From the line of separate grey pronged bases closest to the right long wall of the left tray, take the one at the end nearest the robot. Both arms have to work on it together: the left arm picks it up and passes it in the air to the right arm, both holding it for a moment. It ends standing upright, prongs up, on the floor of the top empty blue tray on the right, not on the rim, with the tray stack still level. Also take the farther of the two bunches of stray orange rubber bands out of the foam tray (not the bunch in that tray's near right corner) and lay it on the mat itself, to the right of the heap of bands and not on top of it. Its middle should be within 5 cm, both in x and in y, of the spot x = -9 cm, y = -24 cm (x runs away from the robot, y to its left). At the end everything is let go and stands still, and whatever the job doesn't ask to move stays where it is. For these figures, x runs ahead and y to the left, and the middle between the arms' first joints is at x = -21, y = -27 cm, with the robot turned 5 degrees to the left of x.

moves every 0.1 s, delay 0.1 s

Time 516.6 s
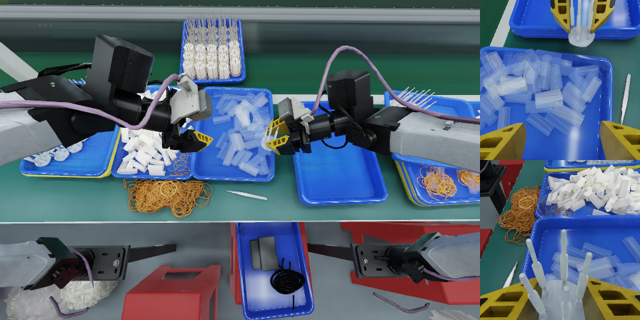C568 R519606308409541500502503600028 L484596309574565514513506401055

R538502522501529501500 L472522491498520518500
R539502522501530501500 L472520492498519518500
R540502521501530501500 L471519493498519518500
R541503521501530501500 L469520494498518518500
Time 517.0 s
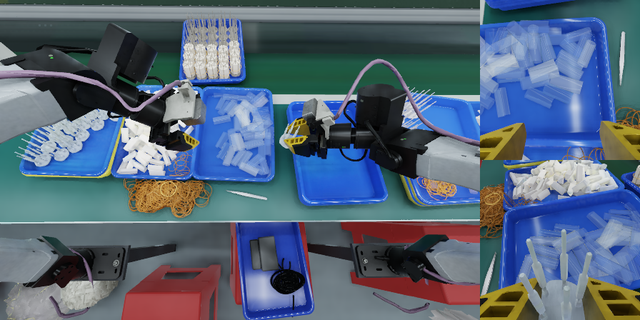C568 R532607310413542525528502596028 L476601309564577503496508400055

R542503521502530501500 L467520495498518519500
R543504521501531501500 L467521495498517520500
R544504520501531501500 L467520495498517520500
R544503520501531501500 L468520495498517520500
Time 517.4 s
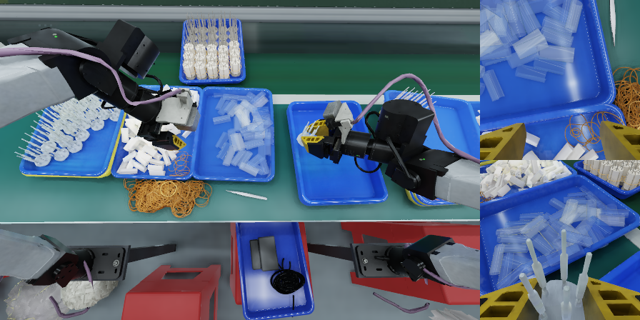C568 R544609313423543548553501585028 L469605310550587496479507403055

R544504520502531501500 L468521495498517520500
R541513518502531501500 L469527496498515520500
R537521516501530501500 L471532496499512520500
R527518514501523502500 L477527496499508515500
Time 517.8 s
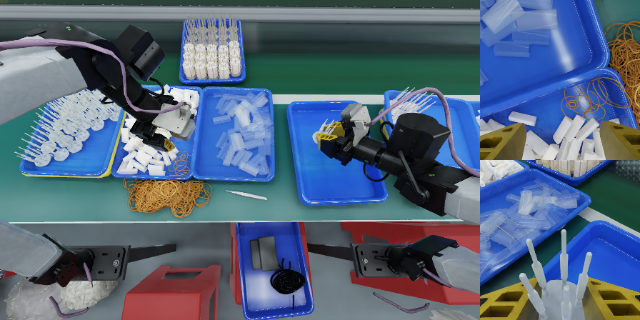C568 R556612316440544567574500567028 L462610311533594492463505407055

R517516514502518502500 L483527495498505512495
R510516513503514502500 L488527493498503510495
R507519510503512502500 L492528494498502509494
R505517507503509502500 L493526495498501508500
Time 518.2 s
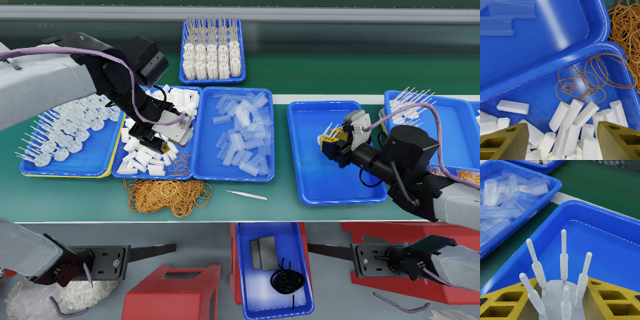C568 R561619318451545575584500555028 L457616311523597493459503409050

R504510508504508502500 L496523495498501506500
R503505508505507503500 L497520494497501505500
R502504507504506503500 L497518494497501505500
R502506505503506502500 L496518493496501505500
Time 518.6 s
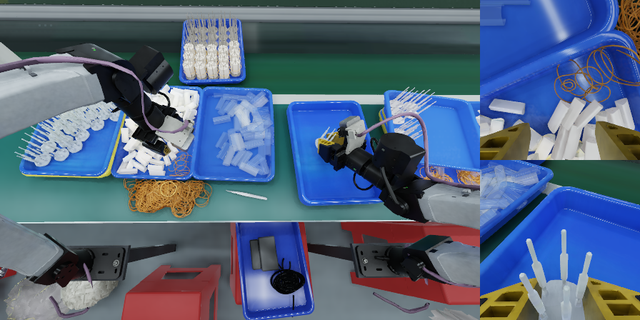C568 R562624318455544577586500550028 L456620312519598495459503409048

R502507505502506502500 L496518492496500505500
R502508504502506502500 L496518491496500505500
R503507504502505501500 L496516491496500505500
R503505503502504501500 L497513491495500504500
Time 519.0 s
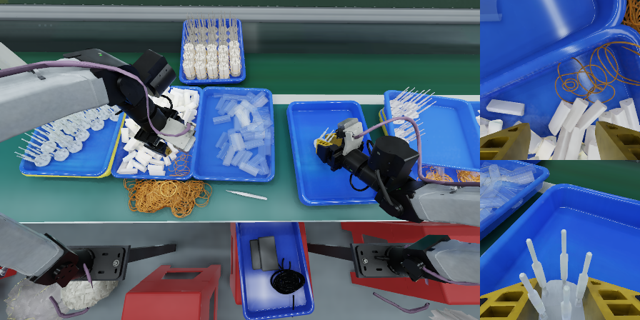C568 R562626319457544579588500548028 L456623312517599496458504409048

R502502503502504501500 L497512491495500504500
R502501503501503501500 L497511491495499503500
R502503502500503501500 L497510491495499503500
R502504502 L496510490494499503500
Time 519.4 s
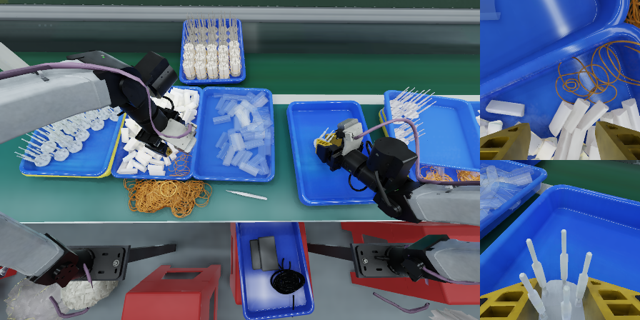C568 R562626319458542580588499547028 L456623312516599497458504409048

R502504501 L497509491495500503500
R501502500 L497506493496500502500
L498502494
L498500497
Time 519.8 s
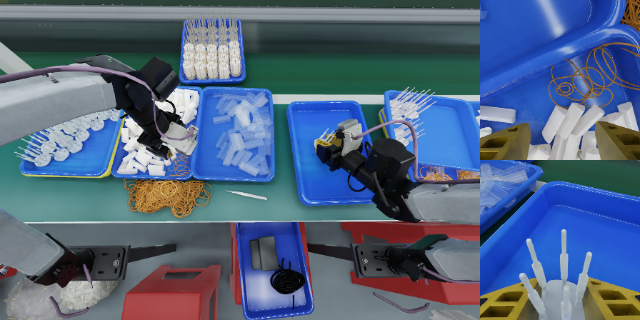C568 R563627319460542581589500545028 L456626311514599494458500409048

L499499498
hold
hold
hold
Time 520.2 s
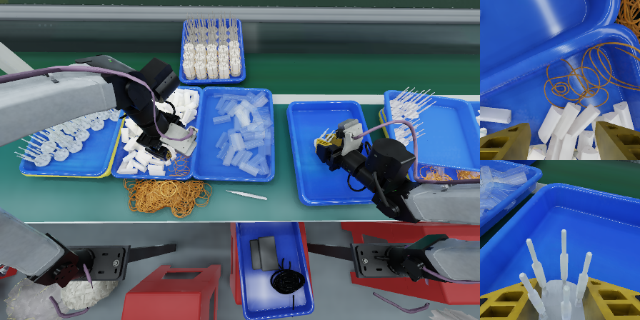C568 R563627319460542581590500544028 L455626310513599493458499409048

hold
R500503500
R500505500
R500508500
R500509500
R500508500
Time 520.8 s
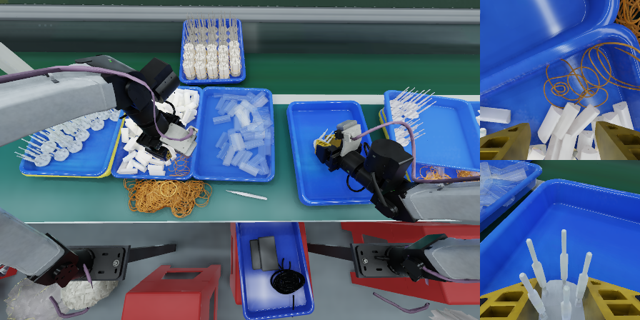C568 R563629319460543581590500544028 L455626310513599493458499409048

R500506501
R500506501
R500508500
R500500500500500500500
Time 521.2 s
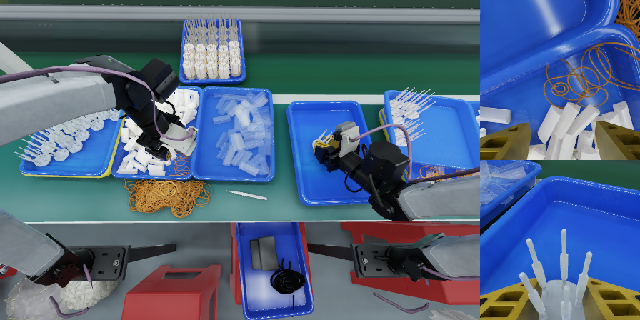C568 R563630320459541582590500544028 L455626310513599493458499409048

R500500500
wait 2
R500502500
R500503499
R500503500499500500534
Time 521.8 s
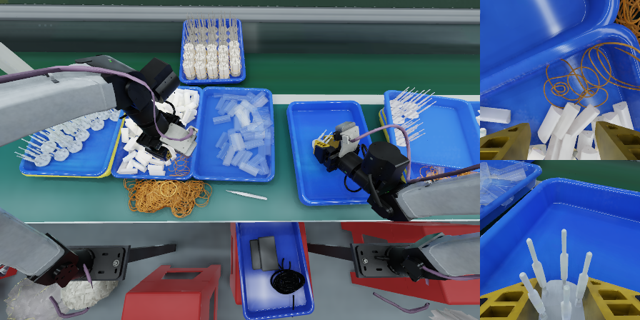C568 R563630320459540582590500544028 L455626310513599493458499409048

R500503500500500500534
R500503500500500500520
R500502500
R500502500
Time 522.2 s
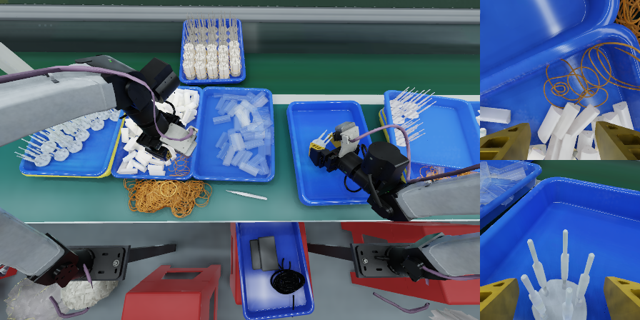C568 R563630320459540582590500544061 L455626310513599493458499409048

hold
R503492494 L502505499
R506482488 L503511497
R508470484 L504517496
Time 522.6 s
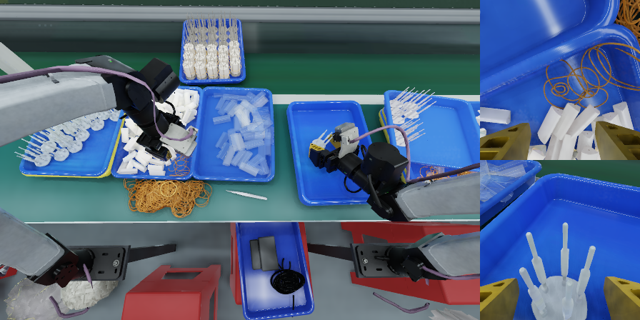C568 R563630319459541582590500544061 L455626310513599492458499409048

R509465483 L505519496
R508468485497500499500 L506518499
R507479486493500497500 L506517501
R506486489491500495500 L505516502
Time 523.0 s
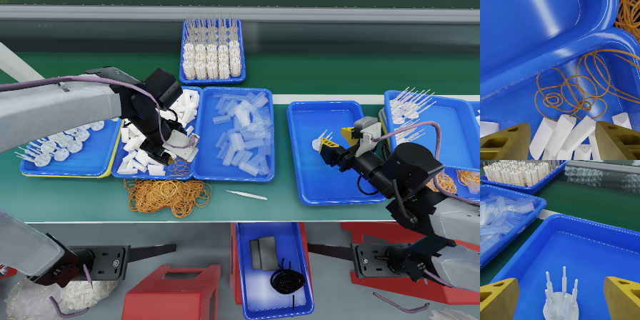C568 R565614315458532585590500544061 L456631308513599492457499410048

R504494494491500496500 L504513502
R503494495493500496500 L503513501
R503494495494500497500 L503513500
R503487496496500498500 L502513499
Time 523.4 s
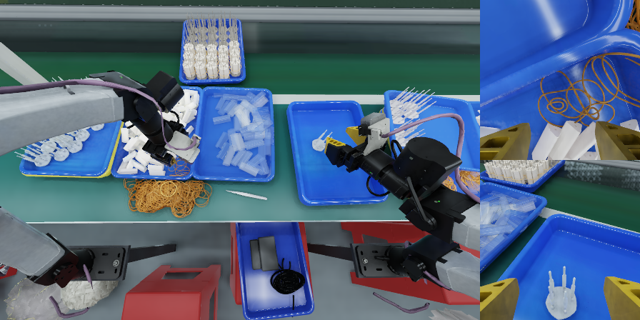C568 R566611313459538583590500544061 L456633309514599494458500409048

R502481498 L502513498
R501482499 L502512499
R501486499 L502511499
R501487499 L502511499
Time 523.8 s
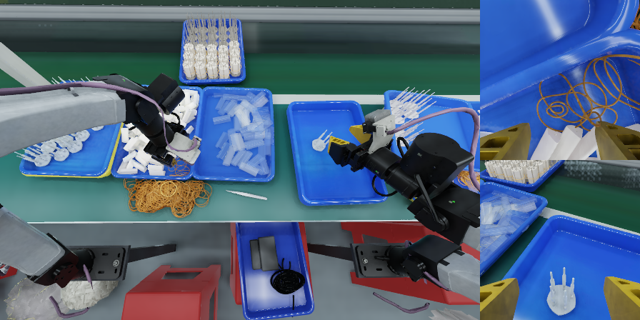C568 R566607313459540582590500544061 L456634309514599494458500409048

R501485499 L502511498
R501482500 L502511498
R501483500 L502510498
R500486501 L501509498
